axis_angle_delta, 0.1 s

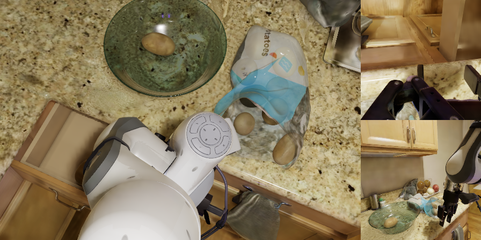R 443 9 72, 18 17 -97, 30 93 21, 60. Camera 144 -32 1010, 38 5 -92, 12 -99 0

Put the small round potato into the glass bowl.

position: 0.1 -7.5 2.2; rotation: 0.31 -0.95 -0.01 10.7
